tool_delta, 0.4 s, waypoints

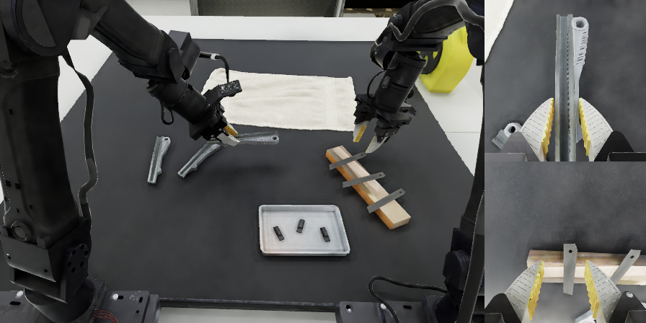R 266 459 545, -24 96 -12, 45 0 -89, 35. L -20 434 535, 66 75 9, 15 -2 -99, 22. Camera 509, 0 69 73, 100 0 0

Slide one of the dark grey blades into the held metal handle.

R503507522499500500499 L500500500500500500478
